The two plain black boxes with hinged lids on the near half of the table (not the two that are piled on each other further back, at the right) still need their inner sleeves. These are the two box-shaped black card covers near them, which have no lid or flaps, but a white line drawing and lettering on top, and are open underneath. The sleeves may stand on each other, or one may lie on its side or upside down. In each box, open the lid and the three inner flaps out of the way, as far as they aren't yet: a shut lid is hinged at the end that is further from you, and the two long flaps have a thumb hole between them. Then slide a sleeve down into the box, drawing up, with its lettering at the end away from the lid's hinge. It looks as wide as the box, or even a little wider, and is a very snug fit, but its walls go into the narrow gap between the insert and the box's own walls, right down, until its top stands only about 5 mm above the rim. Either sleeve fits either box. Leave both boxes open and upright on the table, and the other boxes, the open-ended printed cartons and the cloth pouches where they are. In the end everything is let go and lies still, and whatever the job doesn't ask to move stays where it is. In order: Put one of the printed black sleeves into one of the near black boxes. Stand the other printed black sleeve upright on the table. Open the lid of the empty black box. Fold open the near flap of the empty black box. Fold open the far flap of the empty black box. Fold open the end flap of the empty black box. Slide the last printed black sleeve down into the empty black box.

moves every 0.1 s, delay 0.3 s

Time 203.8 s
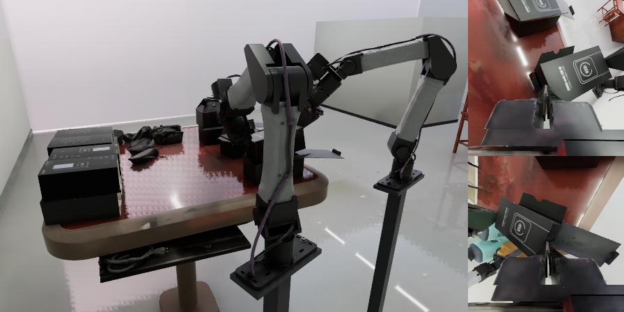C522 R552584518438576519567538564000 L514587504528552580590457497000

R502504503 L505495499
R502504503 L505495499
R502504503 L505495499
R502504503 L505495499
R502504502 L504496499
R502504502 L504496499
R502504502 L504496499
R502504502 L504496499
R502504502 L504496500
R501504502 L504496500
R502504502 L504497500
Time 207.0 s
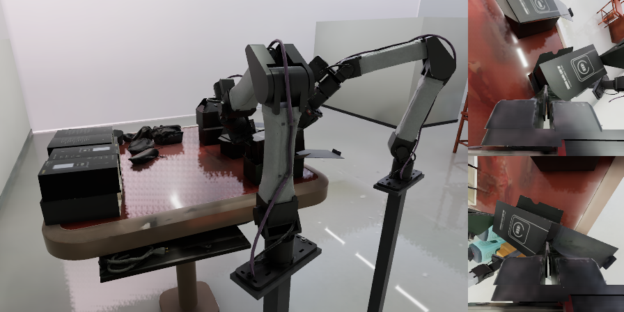C522 R552586521437575519566538565000 L515587504527551581590457497000

R490505497 L490507504
R490505497 L490507504
R491506497 L491507505
R493507497 L493507505
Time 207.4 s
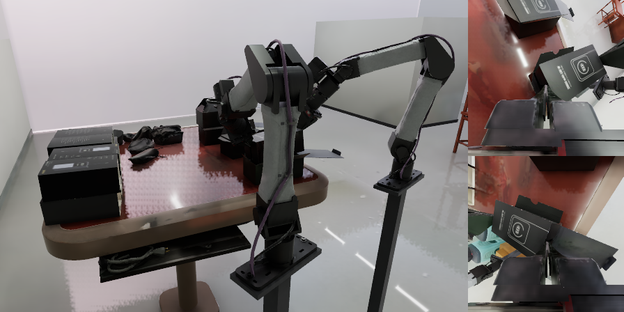C522 R552587521438576519566538565000 L515588504527552581590457497000

R494509497 L493507505
R494512497 L493508506
R495514497 L494508506
R495516497 L495509506
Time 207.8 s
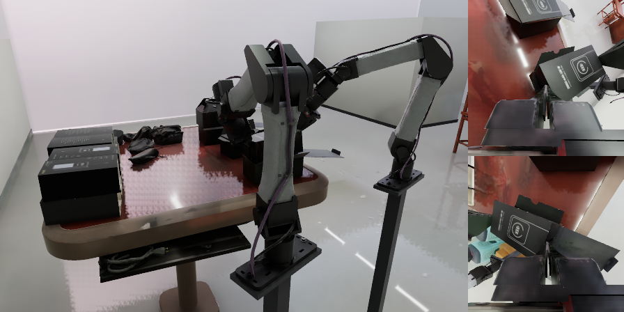C522 R551588522438576519566538565000 L514588504527552581590457498000

R495517497 L495512506
R495515498 L495512506
R495515498 L496515505
R496515498 L497517504
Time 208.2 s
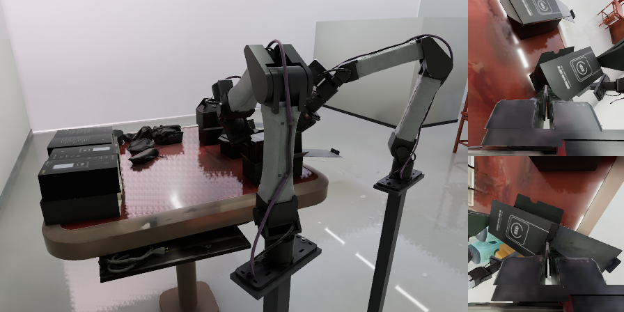C522 R551590522437575519566538565000 L514588505526551582590457498000

R496512498 L497518503
R495508498 L498518501
R495506498 L498517500497501499500
R495504498 L498516500497501499500
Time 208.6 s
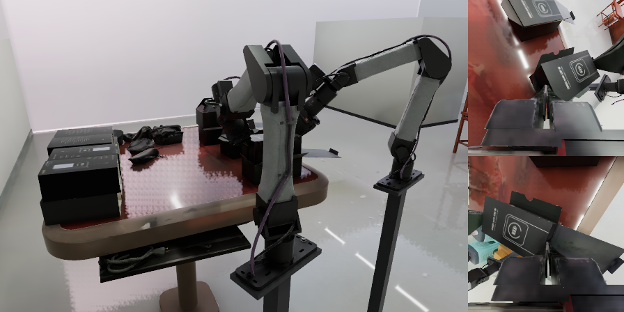C522 R551593522438576519566537565000 L513588506526550583591458497000

R495504498 L498516500497501499500
R495504498 L498516500497501499500
R495504498 L498516500497501499500
R495503498 L498516500496501499500
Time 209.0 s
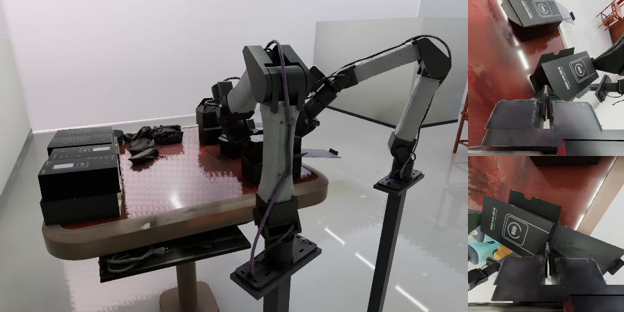C522 R551594522438576519566537565000 L513588506526550583591458497000

R495503498 L498516500496501499500
R495503498 L498516500496501499500
R495503498 L498516500496501499500
R495503498 L498516500496501499500
R495503498 L498516500496501499500
R495503498 L498516500496501499500
R493500498501499500500 L502508500501502499500
R492498498503499500500 L505501500505503499500
R492497499503499500500 L505500500505503498500
R491497498504499500500 L504499500505503498500
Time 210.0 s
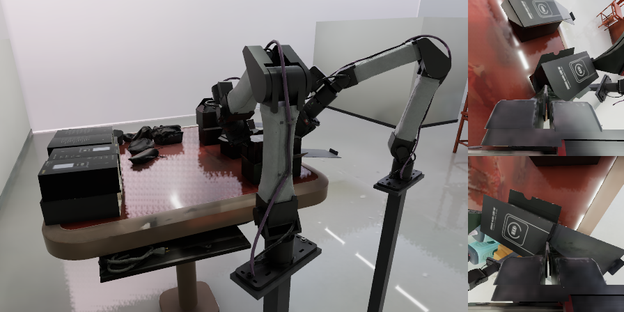C522 R551594522438576519566537565000 L513588506526549583591458497000

R491497497505499500500 L504498499506503497500
R491498496506499499500 L503501498506503497500
R492498496506499499500 L502503498506503496500
R492498497505498499500 L502504498505503496500
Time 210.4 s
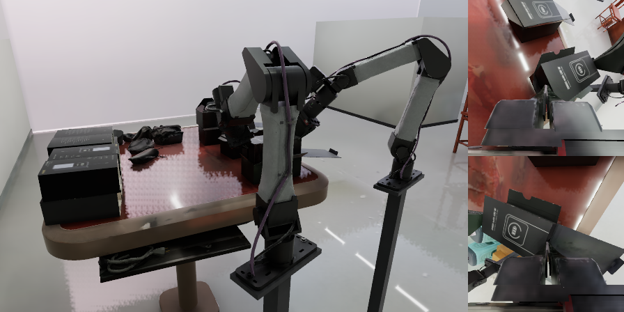C522 R551594522439576522567535565000 L513590506525546585591459495000

R492498498505498499500 L502504499505502496500
R493499498504498499500 L502505499504502497500
R493499497505498499500 L501507499503502497500
R493499496505498498500 L501508498502502496500
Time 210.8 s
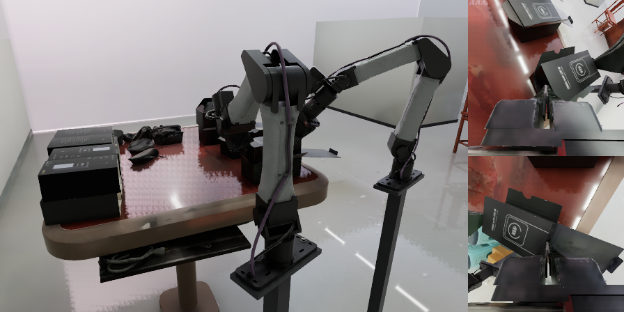C522 R551594521440576525568532566000 L513591505526542587590458494000

R493499496504498498500 L501508498502502496500
R493499497503498499500 L501507499501502496500
R493498498503498499500 L501506500500502497500
R493497498502498499500 L501505501500503497500
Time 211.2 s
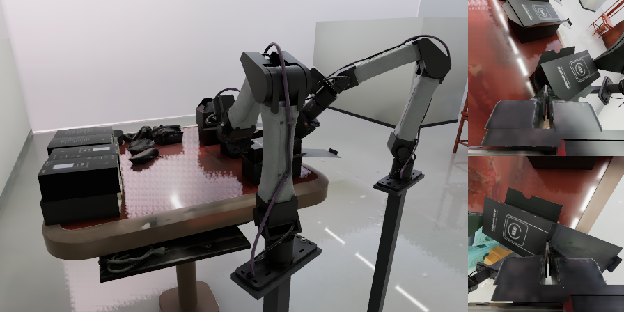C522 R551595521441576527568529567000 L513593504525540588590457493000

R493497497502498500500 L501506500499503497500
R493497497 L501506500499502497500
R493497497502498500500 L500506500499502497500
R493497497502498500500 L500506500499502497500
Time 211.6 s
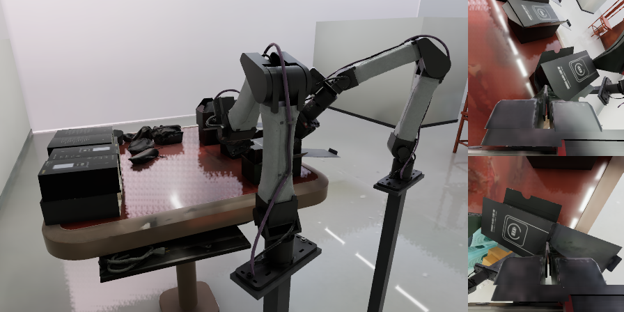C522 R551595521441576527568528567000 L513592504526539589590457493000

R493497497502498500500 L500507500499502498500
R493497497 L500507500499502498500
R493498497 L500507500499502498500
R493497497 L500507500499502498500
R493497497 L500507500499502498500
R493497497 L500507500499502498500
R493503497500498501500 L503508501
R494508497498499501500 L506510501499502500500
R494509496 L506510501
R494511496 L505512501
R493511496498499502500 L503514502499501501500
R493509497498499503500 L503515502
